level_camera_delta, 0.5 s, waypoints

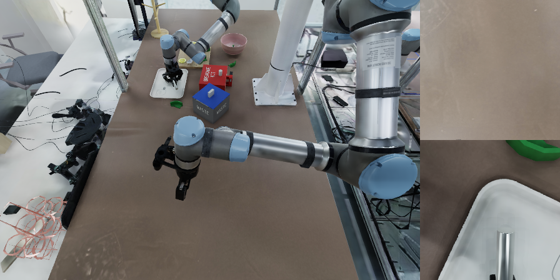R -241 968 1157, 0 100 0, -93 0 -37, 17. L -88 730 323, -11 99 -5, 24 7 97, 87. Camera 1005, 0 81 58, 100 0 0

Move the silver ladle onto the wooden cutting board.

R498467504500500500483
